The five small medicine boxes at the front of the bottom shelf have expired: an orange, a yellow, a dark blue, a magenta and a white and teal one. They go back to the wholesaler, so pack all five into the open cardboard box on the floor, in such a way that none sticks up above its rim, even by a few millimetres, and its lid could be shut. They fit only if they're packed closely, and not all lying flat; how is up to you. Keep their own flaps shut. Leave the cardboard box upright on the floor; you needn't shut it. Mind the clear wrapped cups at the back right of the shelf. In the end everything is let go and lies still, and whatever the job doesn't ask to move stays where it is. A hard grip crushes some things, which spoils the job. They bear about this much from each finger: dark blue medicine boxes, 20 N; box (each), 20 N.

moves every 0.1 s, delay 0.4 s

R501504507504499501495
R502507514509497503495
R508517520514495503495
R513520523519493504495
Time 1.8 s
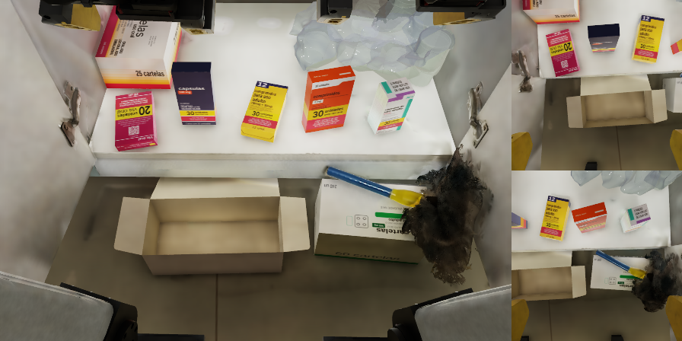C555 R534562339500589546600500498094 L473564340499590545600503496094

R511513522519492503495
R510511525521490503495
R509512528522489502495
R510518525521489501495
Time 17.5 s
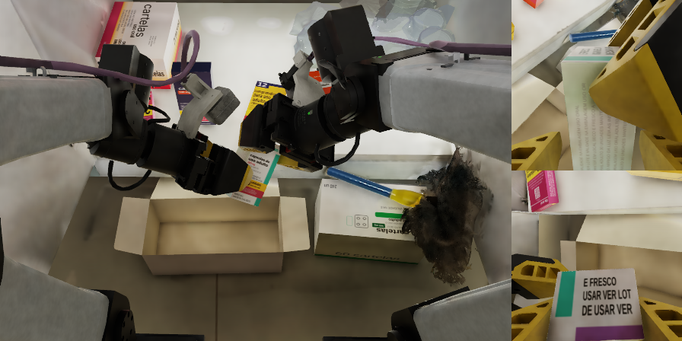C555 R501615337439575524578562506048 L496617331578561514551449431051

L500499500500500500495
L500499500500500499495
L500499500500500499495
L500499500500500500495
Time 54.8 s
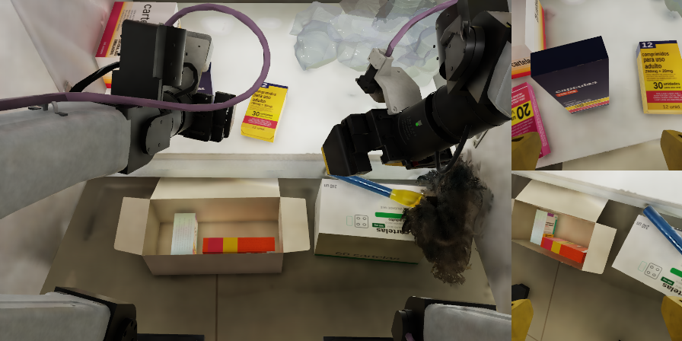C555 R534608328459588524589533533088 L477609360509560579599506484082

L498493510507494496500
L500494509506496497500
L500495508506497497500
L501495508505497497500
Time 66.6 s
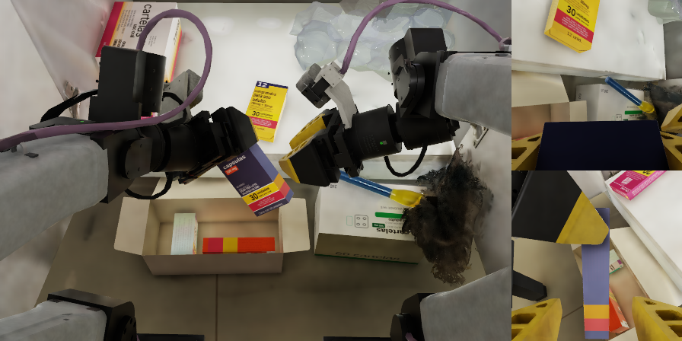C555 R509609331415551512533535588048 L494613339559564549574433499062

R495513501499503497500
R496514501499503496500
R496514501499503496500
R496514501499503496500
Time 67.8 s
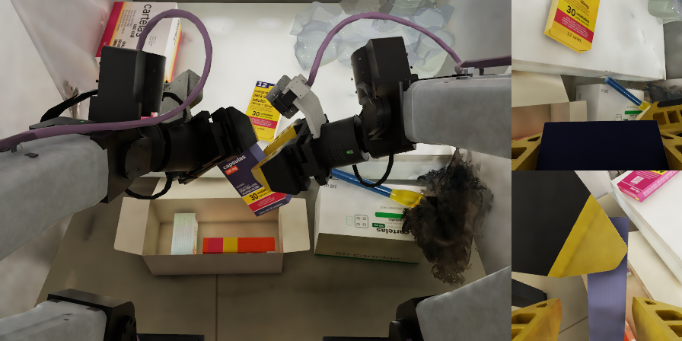C555 R501613331414551510532536587048 L494613339559564549574433499062

R501502501
hold
hold
hold
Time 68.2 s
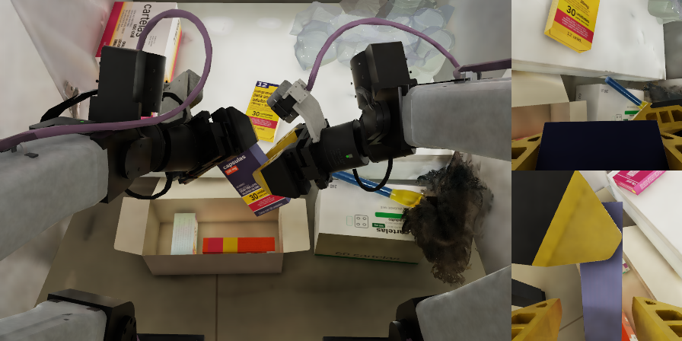C555 R502615331416553511535536586048 L494613339559564549574433499062

hold
R500499499500500501495
R500499499500500501495
R500499500500500501495
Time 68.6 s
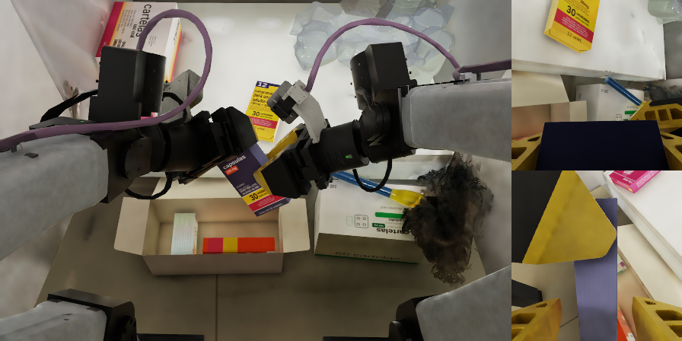C555 R502616331417554512536536586048 L494613339559564549574433499062

R500498500500500501495
R499498501500500501495
R499498501500500501495
R500498500500500501495
R500498500500500500495
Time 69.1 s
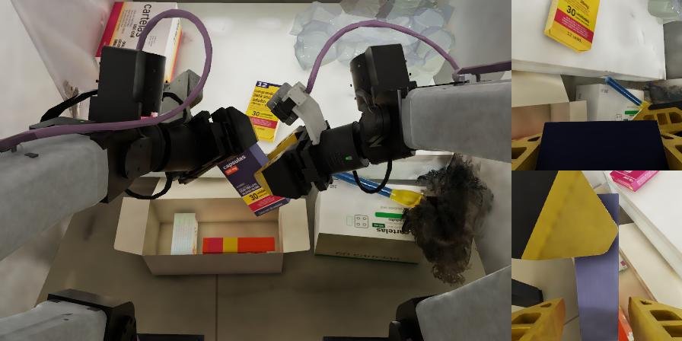C555 R502616331417554512536536586042 L494613339559564549574433499062

R499498500500500500495
R500498500500500500495
R500498500500500500495
R500498500500500500495
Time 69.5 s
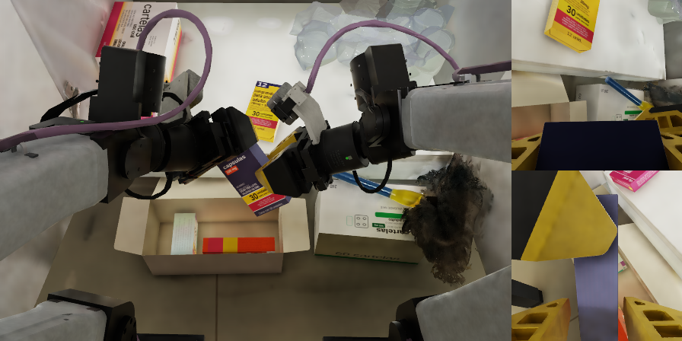C555 R502616331417554512536536586035 L494613339559564549574433499062

R499498500500500500495
R500498500500500500495
R500498500501499500495
R499498500
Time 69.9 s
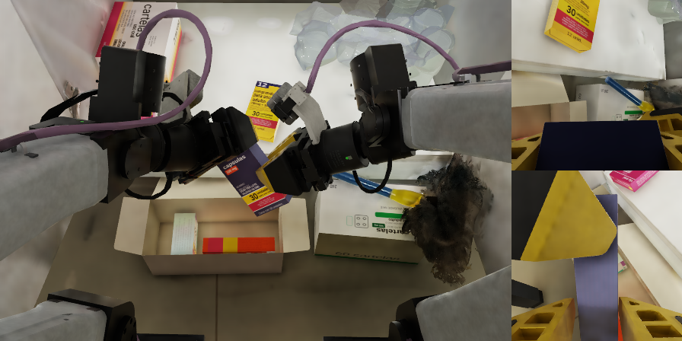C555 R502616331417554512536536586029 L494613339559564549574433499062

R499498500
R499498500
R499498500
R499498500
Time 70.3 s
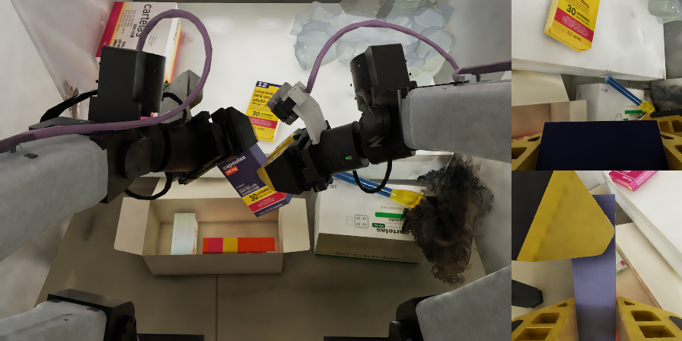C555 R502616331417554512536536586024 L494613338559564549574433499062

R499498500
R499498500
R499498500
hold
hold
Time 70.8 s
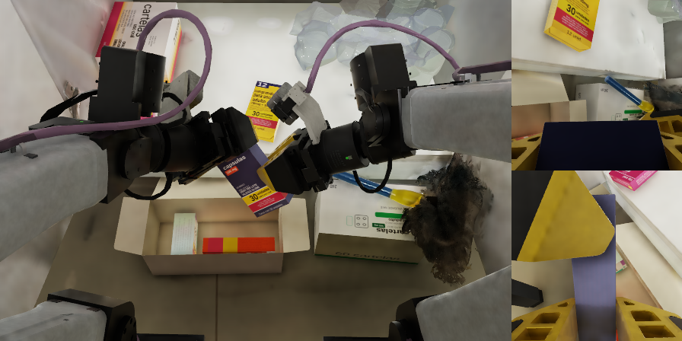C555 R503616331417554512536536586024 L494613338559564549574432499062

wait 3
L500501501500500500518
L500501501500500500518
L500501500500500500511
R502503501
R502504502
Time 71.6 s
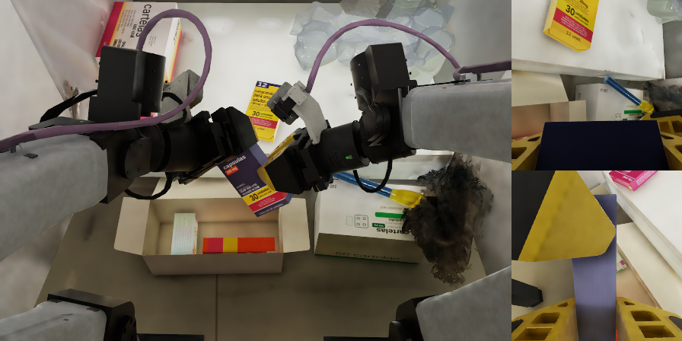C555 R502615331417554512536536586024 L494613339559564550574432499068

R502504502
R502504501 L500500498
R502504501 L499499497
R502504501 L492492492
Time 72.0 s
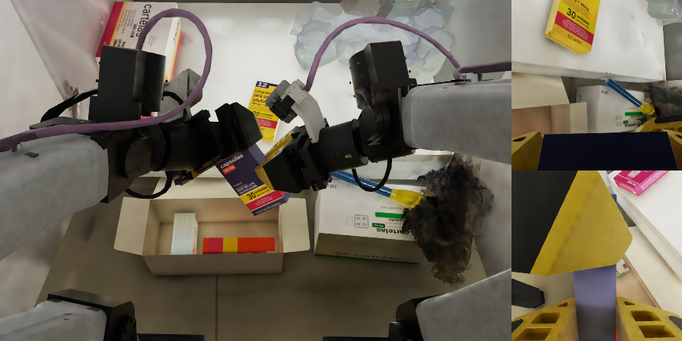C555 R502614331416553511534535587024 L493613339559564550574433499079

R502504501 L485486487499501501500
R501504501 L478480481499502505500
R501504501 L475478477497504509500
R500507501499498495500 L472482478495505515500
R499510501499496492500 L472488478492506519500
R498514502500492485500 L472495478491506523500
R496518500500488481500 L469498478490506526500
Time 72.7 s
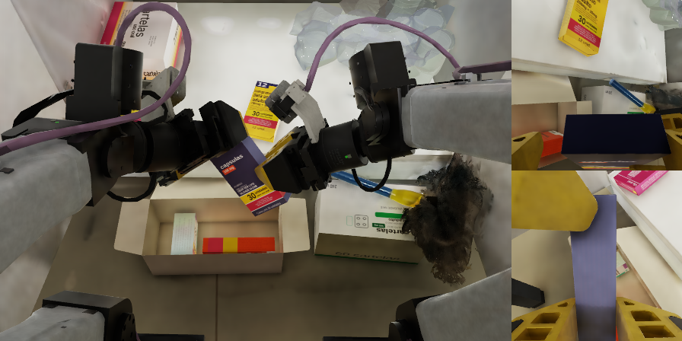C555 R502615331416553511534536587024 L487609337556564552575434501079

R495521499500485478500 L467499479490505527500
R496523498500484476500 L465498480490504527500
R497524497500483475500 L464497480490504528500
R498523496501483475500 L464496481490504528500
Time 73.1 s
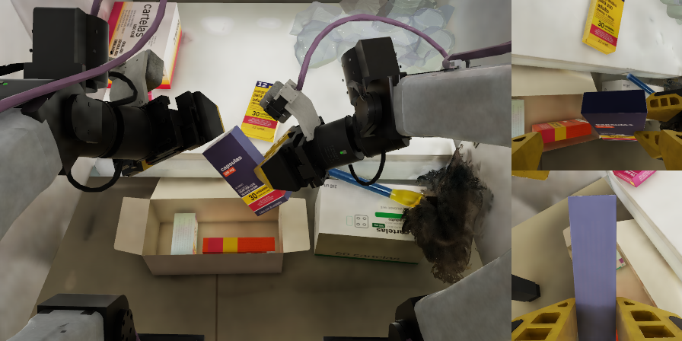C555 R501618333421561507532532589024 L478603334543576549587450500079

R499523496501483475500 L464496482491503527500
R500522496500484476500 L466495483491503525500
R503517495500488481500 L475496485493502518500
R503516496500488482500 L481496488494502514500
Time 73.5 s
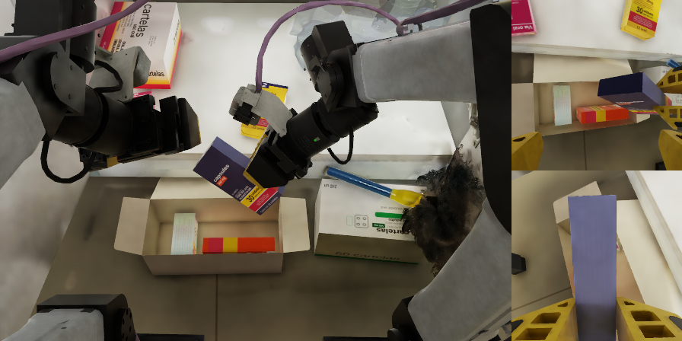C555 R497623335435576496523524594024 L468601330524587542597474500079

R504515495499488482500 L486496490495502511500
R502513496499489483500 L488495492496501509500
R502513495499490484500 L492494494497501506500
R504511494498491485500 L495495495498501504500
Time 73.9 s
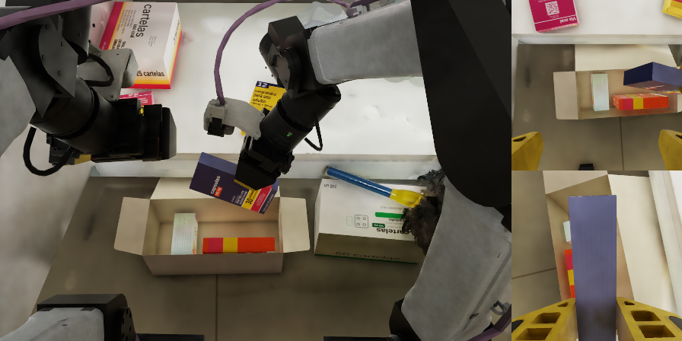C555 R495628336449585491514519597024 L461601328509592538600491499079

R504511495498491486500 L497495495498501502500
R504510495498492487500 L498496496
R505510493498492487500 L499495496
R504509493498493487500 L499495496
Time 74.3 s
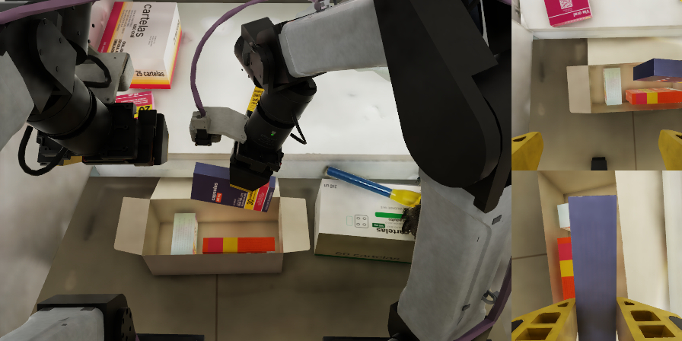C555 R493631337462591488506516599024 L458601327502593536600498499079

R505506493498495490500 L499496497
R506504493498496492500 L499498497
R508502492498498494500 L500500498
R507502493497498495500
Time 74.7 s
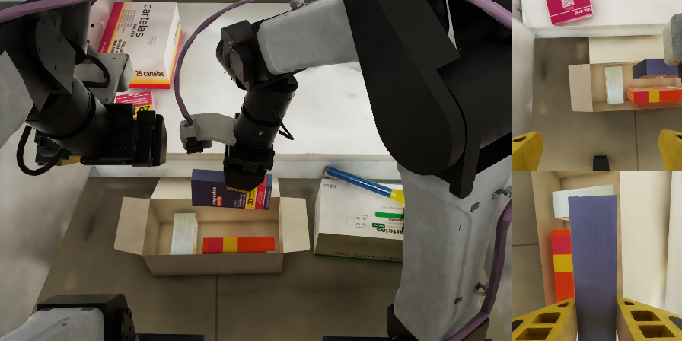C555 R492634337471595486500515599024 L458600326502594535600499498079

R506502493497498496500
R505501493497498496500
R504501494498499497500
R503501495498499498500
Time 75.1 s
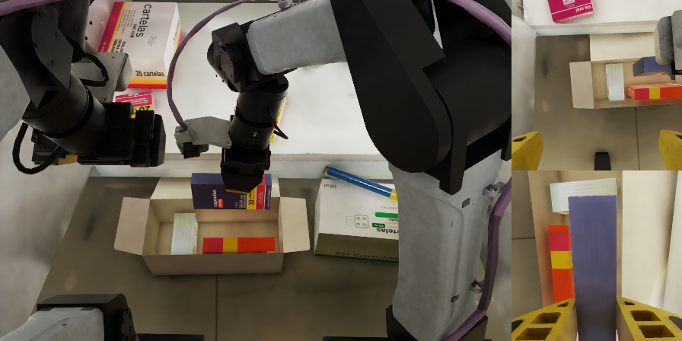C555 R492635337475596486499514599024 L458600325501594534600499498079

R502501497
R501501498
hold
hold
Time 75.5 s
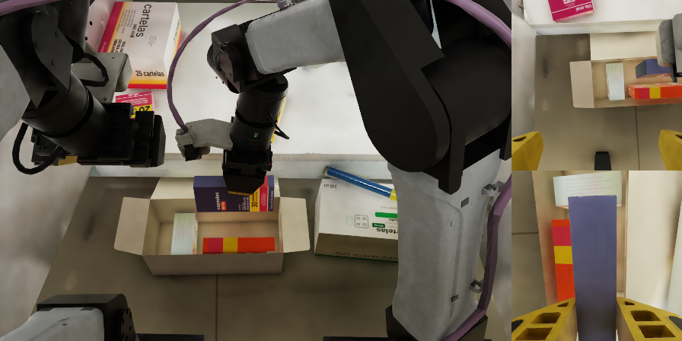C555 R493635336478596484498516599024 L458600325501594534600500498079

hold
hold
R499503500
R499507500
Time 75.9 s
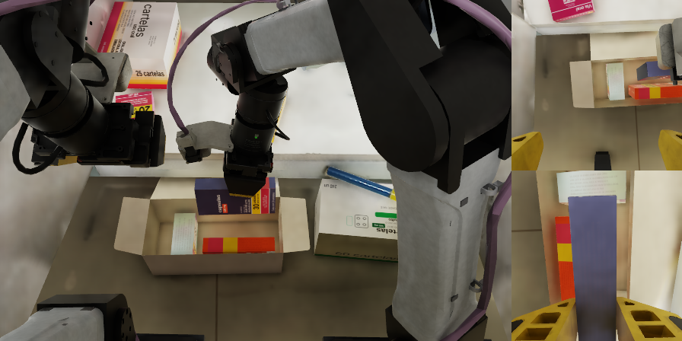C555 R493635336479596483497517598024 L458600325501594534600500498079

R498515500501500500500
R497522500
R497529498
R498533496
R499535495
R499533495
R499524498
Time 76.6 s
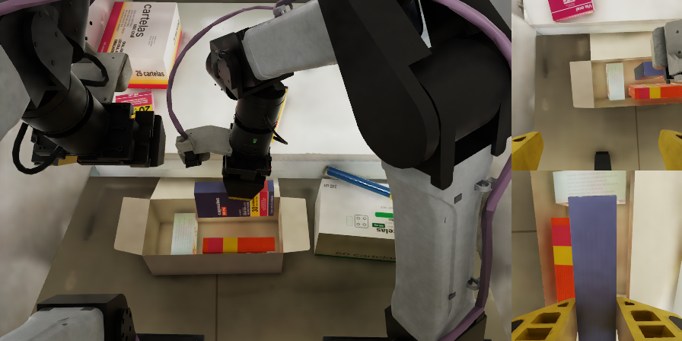C555 R493639335479596482497517598024 L458600325501594534600500498079

R498521499502502500500
R498518499
R499519497
R502517495
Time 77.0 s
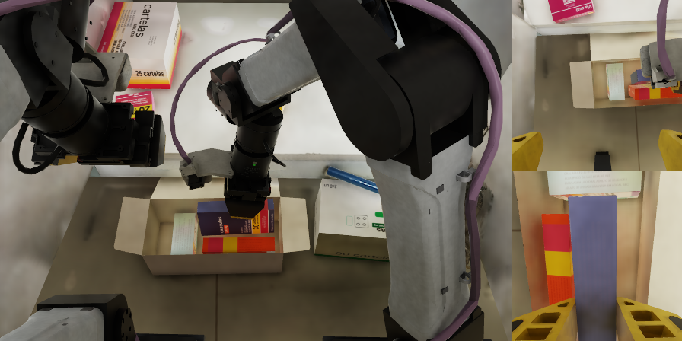C555 R493649333481596481496519598024 L458600325501594534600500498079

R502514495
R501512495
R501511494
R501511494500502500500
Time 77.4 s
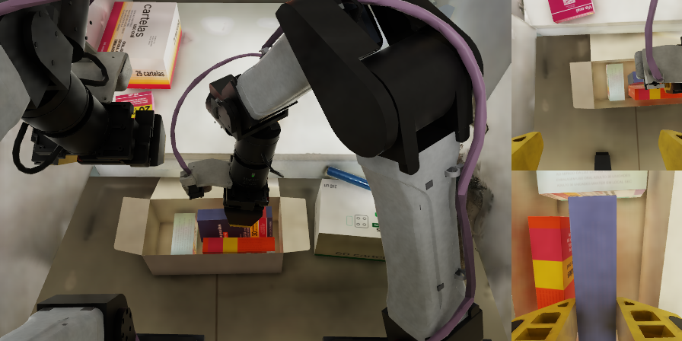C555 R493654332481596482496518598024 L458600326501594534600500498079

R501510493
R501508493
R502506494
R502504495
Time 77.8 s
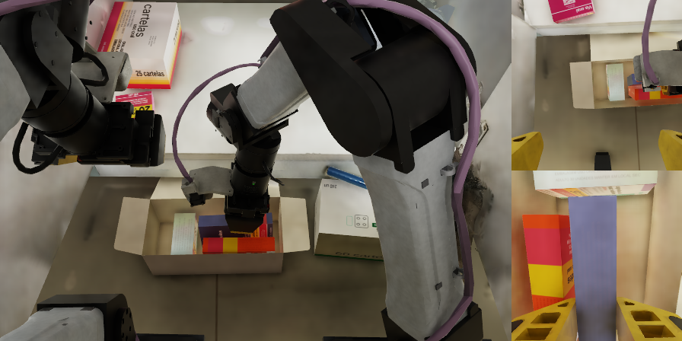C555 R493657331480596482496517598024 L458600326501594534600500498079

R502503497
R501503497
R501503497
R502503497
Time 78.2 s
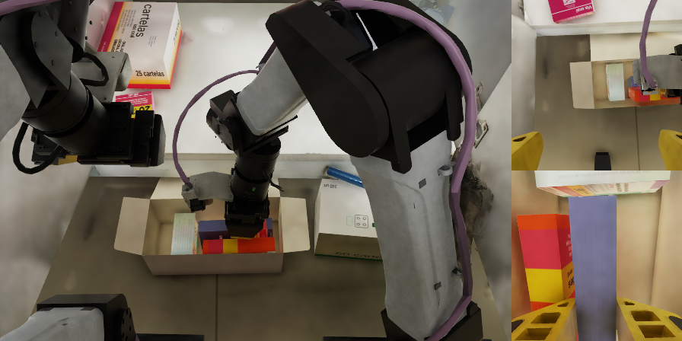C555 R493658330480596482496517598024 L458600326501594534600500498079

R501502497
hold
hold
hold
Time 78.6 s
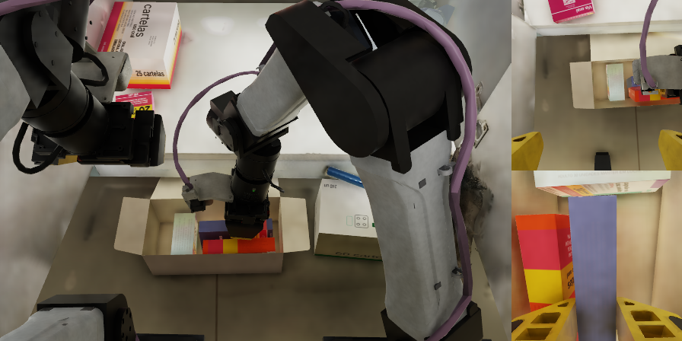C555 R493658329480596483497517598024 L458600326501594534600500498079

hold
hold
R500499500499500500509
R500499500499500500509
